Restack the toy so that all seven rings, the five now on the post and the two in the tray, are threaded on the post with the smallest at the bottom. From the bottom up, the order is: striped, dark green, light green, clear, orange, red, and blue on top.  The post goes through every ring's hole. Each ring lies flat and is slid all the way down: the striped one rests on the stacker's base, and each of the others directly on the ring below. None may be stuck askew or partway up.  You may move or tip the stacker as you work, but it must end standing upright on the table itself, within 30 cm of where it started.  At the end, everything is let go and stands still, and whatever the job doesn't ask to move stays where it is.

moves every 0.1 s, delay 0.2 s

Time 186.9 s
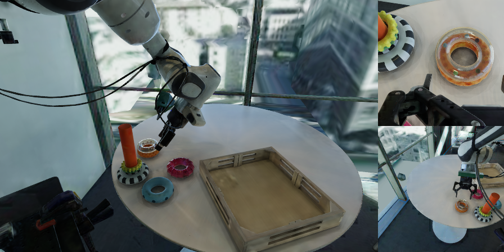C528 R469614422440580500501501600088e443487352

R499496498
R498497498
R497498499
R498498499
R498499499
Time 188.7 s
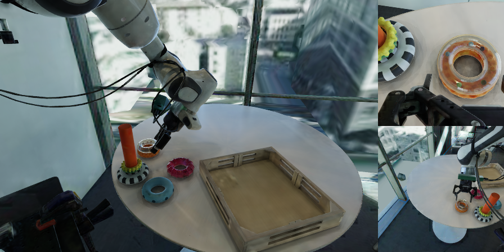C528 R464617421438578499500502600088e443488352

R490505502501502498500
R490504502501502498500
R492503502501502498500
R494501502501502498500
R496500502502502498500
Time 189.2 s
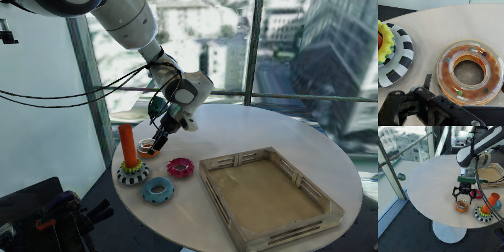C528 R461618421438578498499502600088e443488352

R497500502502503498500
R498500502502503498500
R498500502502502498500
R498500501
R498500500
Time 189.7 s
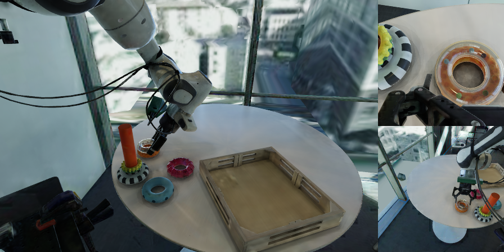C528 R460619421439579499500502600088e442487352

hold
hold
R502501499
R502501499
R502501500
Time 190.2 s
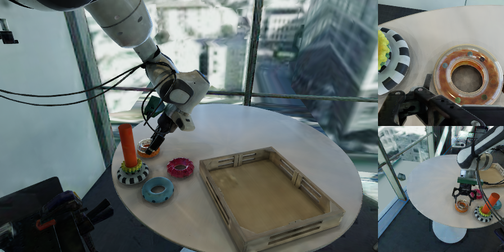C528 R459618422440580500502501600088e441485352

hold
hold
hold
hold
hold
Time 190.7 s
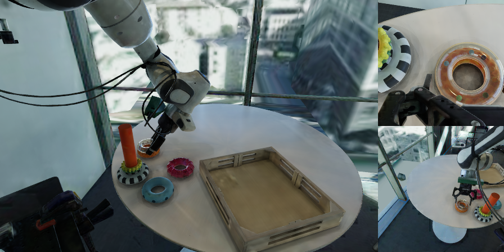C528 R460618421440580500501500600088e441485352

hold
R501500501500500501466
R501500501500500501466
R500500501500500501470
R500500501499500501471
R500500501499500501471
R500500501
R501501501
hold
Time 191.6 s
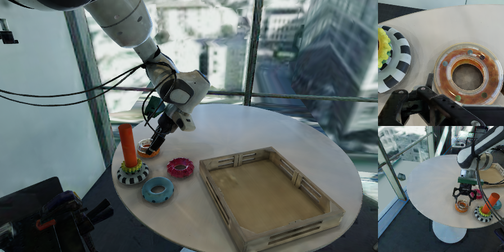C528 R460618421440580500501500600084e441485352

R501502500
R500502500
hold
hold
hold
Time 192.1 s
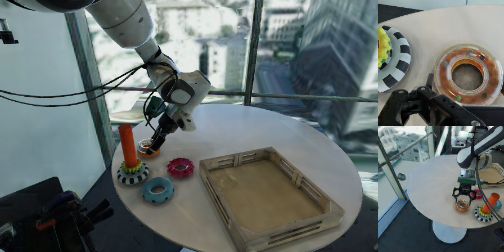C528 R460619422439579500501501600084e441486353

hold
R500489500
R500479500
R500465499
R499453497
R499438493
R498428489
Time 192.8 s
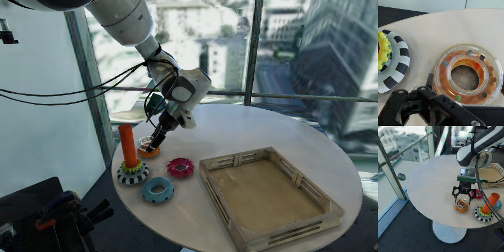C528 R460615423438579500501501600084e441484352

R497423484
R494422481
R493423477
R492425476
R488437461
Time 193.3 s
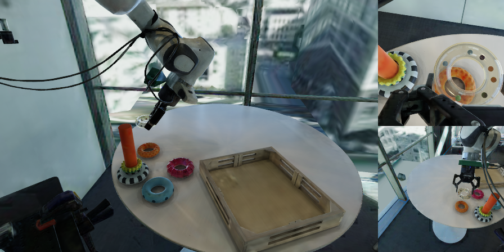C528 R461590424438578500501500600084e436473346

R485448448
R482470439
R481487436
R480498439
R484503453
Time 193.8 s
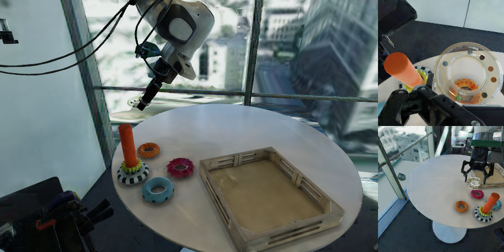C528 R459570413438579500502502600084e428461335

R486505460503499497490
R489505466503499496490
R490505468503499496490
R492504470503498496490
R493503474503498496490
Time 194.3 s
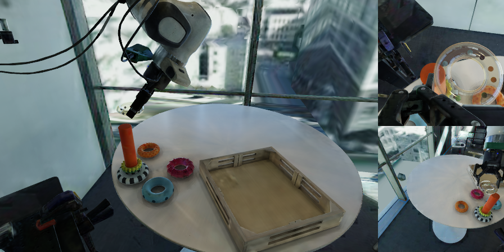C528 R454570400437578499503503600084e423455328

R494504477503498496490
R495505480503499497490
R496506481502499497490
R497506481502499497490
R497506482503498496490
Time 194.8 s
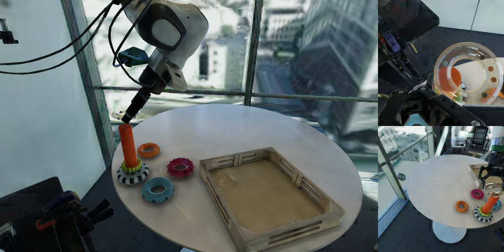C528 R453571394437578499503503600084e421453325

R497504484503498496490
R497502486503498496490
R498501488502498496490
R499500489502498496490
R499501490502498497490
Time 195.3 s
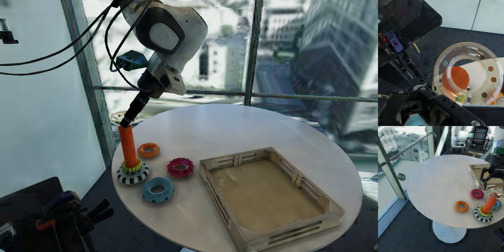C528 R452573392437578499503503600084e421453324

R499501490503499497490
R498500491502499497490
R498500493
R498499496
R498500500
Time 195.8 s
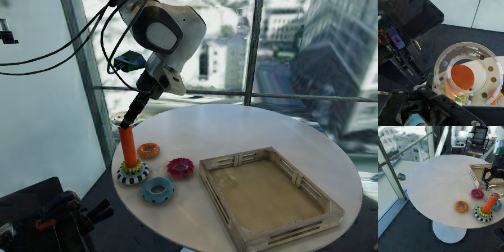C528 R452573390439579500502501600084e420452323

hold
R500501502
R501501502
R501501501
R502501501
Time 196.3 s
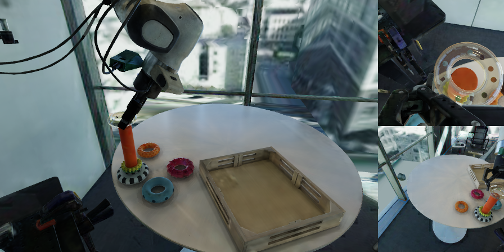C528 R451573389440580500501501600084e418451321

R501501501
R501501501
R501501501
R501501501
R501502501
R501502501
R502502501
R502502501
R503501501
R503501501
R503501501
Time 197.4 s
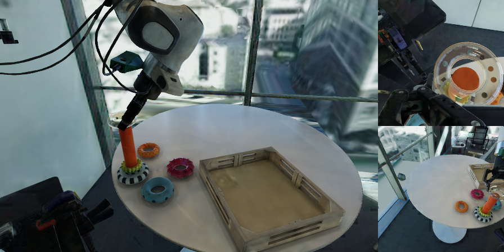C528 R451574389440580500501501600084e419451322

R503501502
R503501501
R503501501
R503501501
R504501501
R503503501
R502504501
R501506501
R501507500
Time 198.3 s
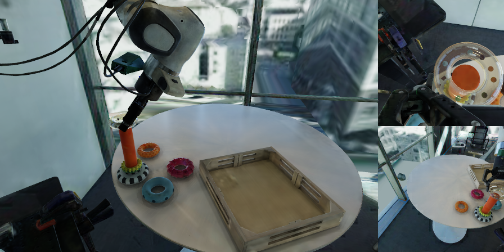C528 R452575389440580500502501600084e419452322

R501507501
R500507501
R500505501
R500503501
hold
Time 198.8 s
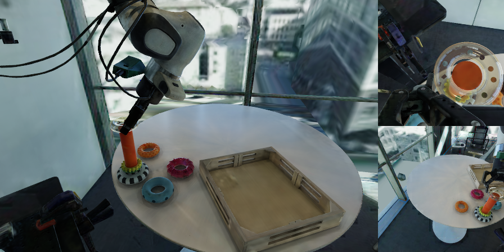C528 R452577388440580500502502600084e420452323

hold
hold
hold
R499510501
R500521502
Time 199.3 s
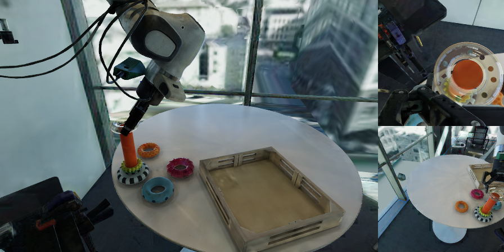C528 R453578388440580500501501600084e421453324

R499535502
R498545502
R497551502
R496551501
R496537501
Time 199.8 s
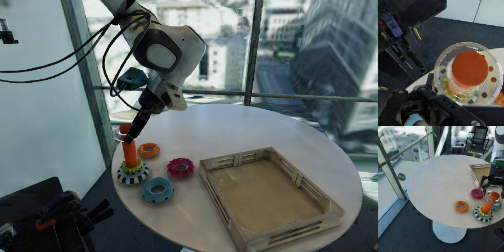C528 R454587389441580499501501600084e424455327

R496531501
R497525502
R498523503
R498519503
R499517503
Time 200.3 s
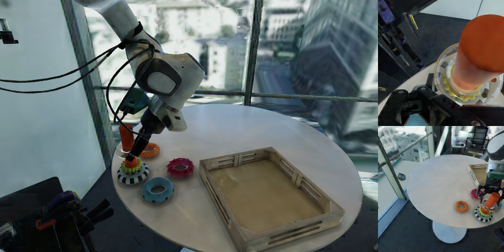C528 R453601388440580499500502600084e430461333

R499515503
R499513503
R499511502
R499511502
R499510502
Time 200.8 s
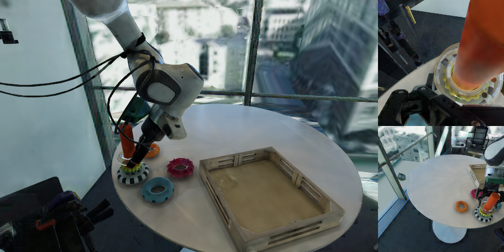C528 R453607388440580499500502600084e432464336

R499510502
R498508502
R498505502
R499502503
R499500503
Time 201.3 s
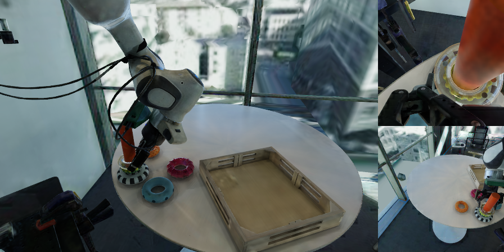C528 R453610388440580499500502600084e434465337

R499500503
R499500502
R499500501501500501514
R499501500500500500505
R499501500500500500505
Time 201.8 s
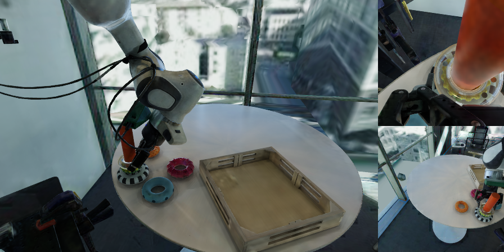C528 R452611389440580500501501600084e434466337

R500500499
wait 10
R508495499
R517491499
R524487501
R527484502501498501500
R522486504505492501500
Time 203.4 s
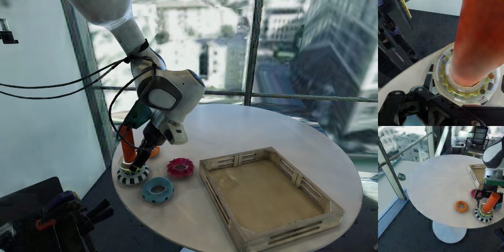C528 R454610389440580501502500600088e434466337

R518489506508487501500
R513494509512482501500
R511497512513480501500
R510498515515479500460
R510498517515478500460
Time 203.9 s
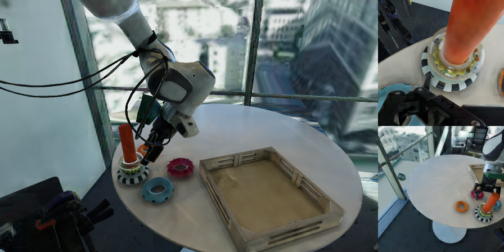C528 R462606393442581503491490599088e435466336

R511498517516478500460
R512498517516478500460
R512498517516478500465
R512498517516478500475
R512497518516478500485
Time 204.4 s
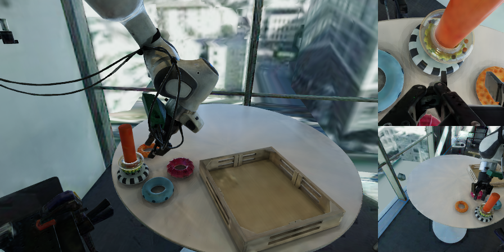C528 R465605399442582506466470589049e438468337

R511497518516478501495
R511497518516477501500
R512498518516477500500
R512498518516478500500
R512498518516478500500
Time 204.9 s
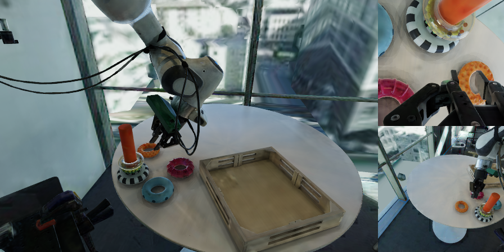C528 R469605407442581509444453569029e441472338

R511498517516478500500
R511499516516477500500
R509501515516477500500
R508503514516478500500
R506509514513482501500
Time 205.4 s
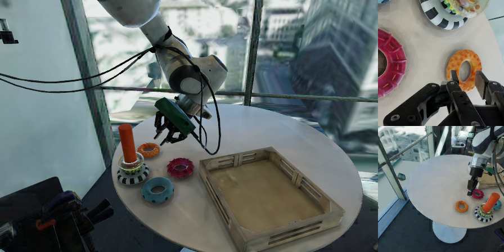C528 R472604413442581511428443540029e445476339

R505512512510486501500
R503513510506490501500
R502513507504493501500
R501511505502495501500
R501510504501497501500
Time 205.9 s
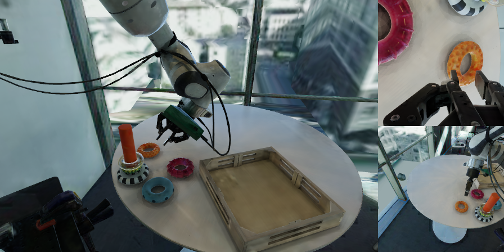C528 R473608418440579512423439519029e449481340

R501509503
R501509503
R501509503
R502508503
R503506503
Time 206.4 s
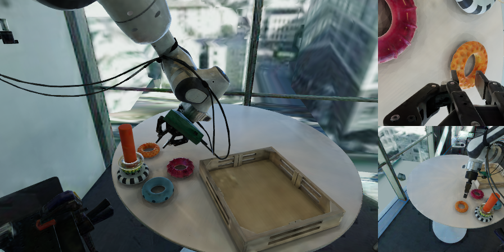C528 R472611419439578512423438517029e450484341

R503503503
R504502502
R503501502
R503501502
R503501502
